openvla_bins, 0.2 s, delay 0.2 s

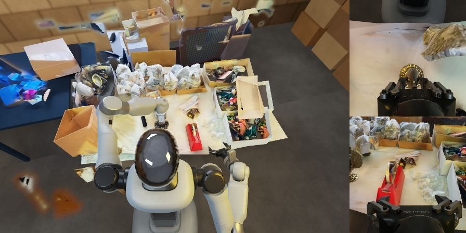R 274 186 1284, -23 -37 90, 96 -25 15, 102. L -94 123 1447, 0 66 75, -99 9 -8, 33. Camera 1368, 2 -52 -86

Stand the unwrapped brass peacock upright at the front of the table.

128 128 128 128 128 128 255 128 128 128 126 128 128 130
